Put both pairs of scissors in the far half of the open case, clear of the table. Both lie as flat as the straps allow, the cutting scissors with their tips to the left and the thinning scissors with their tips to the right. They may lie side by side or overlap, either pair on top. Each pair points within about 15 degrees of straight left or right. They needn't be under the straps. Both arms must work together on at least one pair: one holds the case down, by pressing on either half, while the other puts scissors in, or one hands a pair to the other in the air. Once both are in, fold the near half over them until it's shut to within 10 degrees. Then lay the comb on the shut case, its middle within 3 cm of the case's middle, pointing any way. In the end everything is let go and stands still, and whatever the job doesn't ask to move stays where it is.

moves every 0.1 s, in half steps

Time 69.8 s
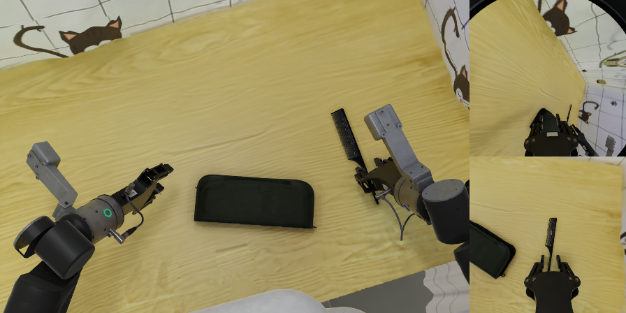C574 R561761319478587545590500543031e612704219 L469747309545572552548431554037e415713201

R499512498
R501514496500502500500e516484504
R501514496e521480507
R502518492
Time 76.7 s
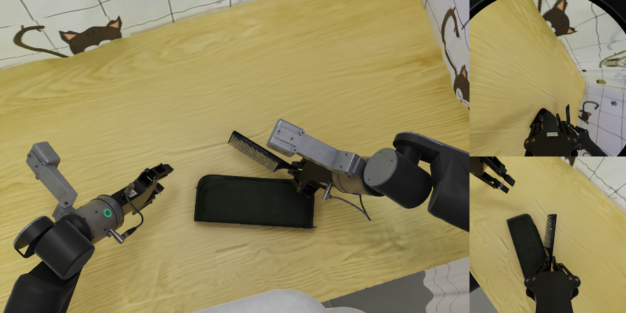C574 R525751315456586525543495590007e626684264 L469747309545572552548431554037e415713200

R471506466502476500493
R472510461502476500493
R482504479502486500493
R489504479500490500493
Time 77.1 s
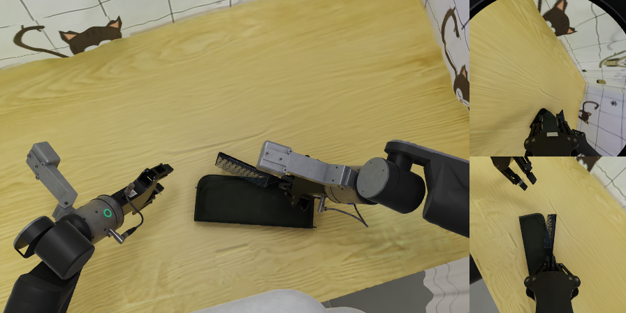C574 R521753309453586520531494595007e625683266 L469747309545572552548431554037e415713200

R489504477500488500493
R489506475500488500493
R492506482502490500493
R493504484502492500493
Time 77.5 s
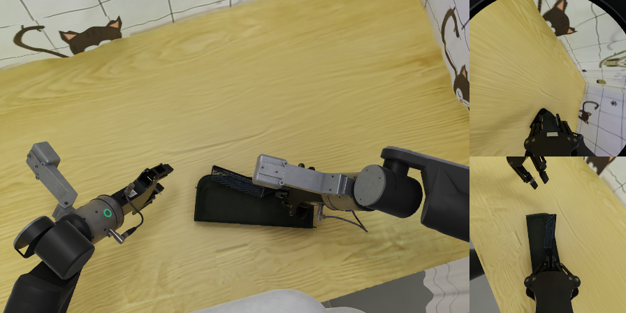C574 R519754305452586518524493597007e625683266 L469747309545572552548431554037e415713200

R495504486500492500493
R495502486500492500493
R496504489500494500493
R495504488500494500493
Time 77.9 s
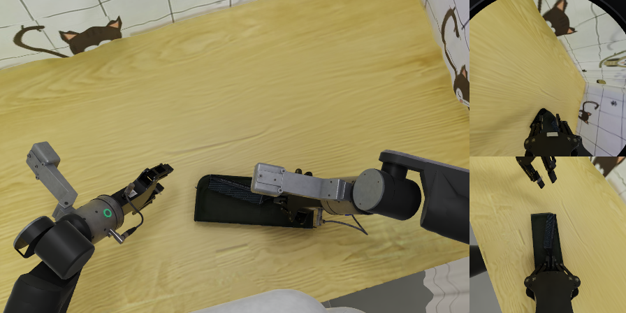C574 R518755303451586515519493598007e625683266 L469747309545572552548431554037e415713200

R496502493e500492508
R497500497e500492508
hold
hold
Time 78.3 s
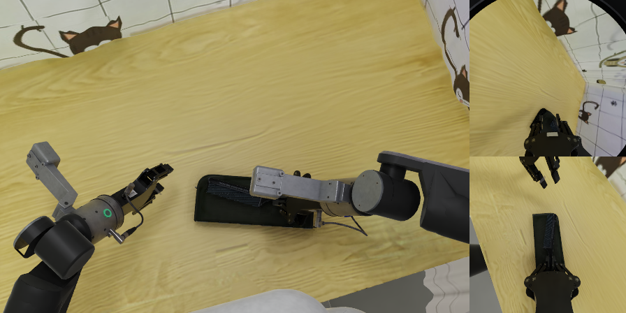C574 R518755302451586515518494598007e625682267 L469747309545572552548431554037e415713200

hold
hold
R496504499
R494506501500498500493
R491510502
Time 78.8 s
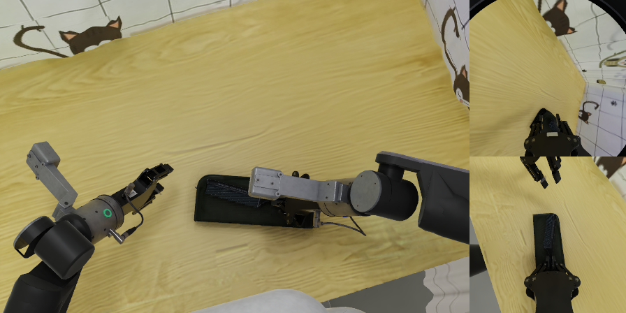C574 R517756302451586514517493598007e625683268 L469747309545572552548431554037e415713200

R494508501
R494508499500498500493
R496510501500496500493
R496512501
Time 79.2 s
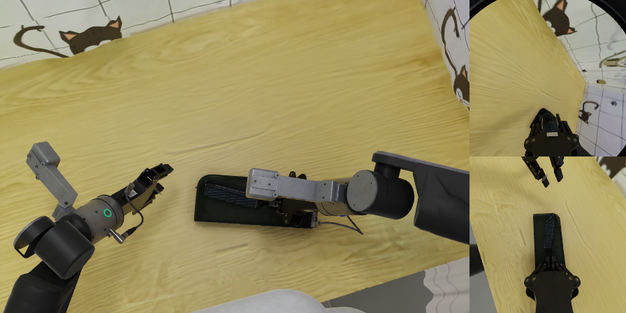C574 R516758302451586514516493599007e624685268 L469747309545572552548431554037e415713200

R496510501
R497508497
R498506500
R500508500
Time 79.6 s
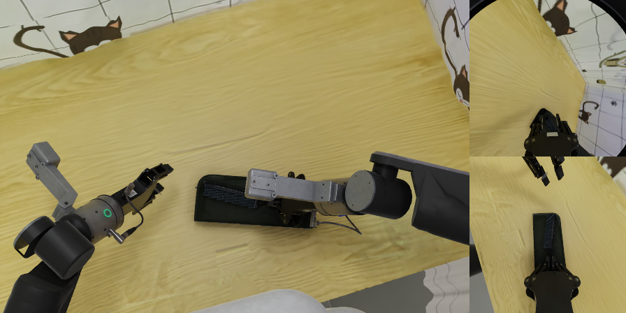C574 R516759303450586514515493599007e623685268 L469747309545572552548431554037e415713200

R500508498
R499510498
R499510498
R499510498
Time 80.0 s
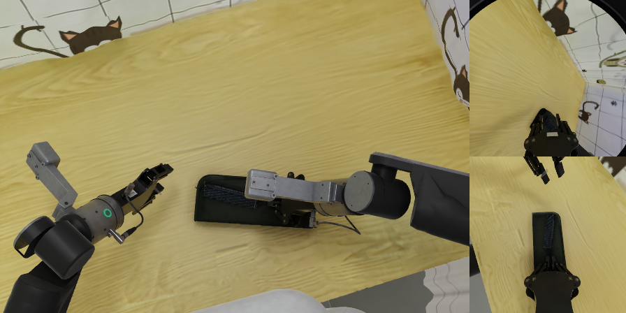C574 R516760303450586514515493599007e623686268 L469747309545572552548431554037e415713200

R499510498
R499510496
R500500500
R500500500
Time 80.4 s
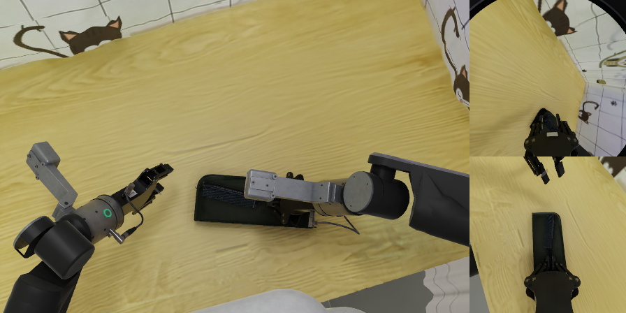C574 R516761303450586514515493599007e623687268 L469747309545572552548431554037e415713200

hold
hold
R500500500502500500514
R500500500502500500513
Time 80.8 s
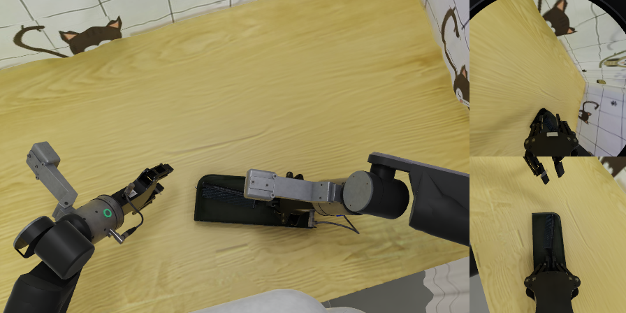C574 R515761303450585514515493599012e623687268 L469747309545572552548431554037e415713200

R500500500500500500510
hold
R504488501
R504476501
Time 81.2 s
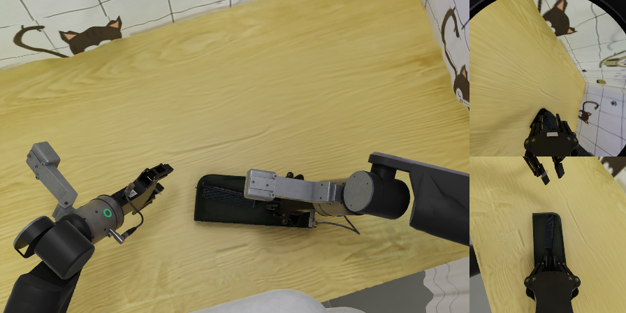C574 R516759303450586514515493599017e623686268 L469747309545572552548431554037e415713200

R499456504502500500537
R497444505502500500537
R495438513502500500525
R493438519502498500507
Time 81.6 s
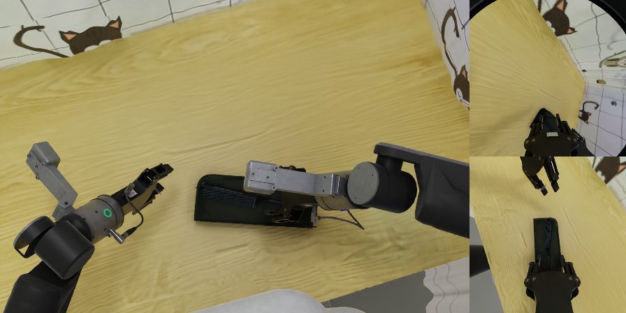C574 R515749304451586513515494599053e624683270 L469747309545572552548431554037e415713200

R492442527
R491442531
R491462520
R493484511
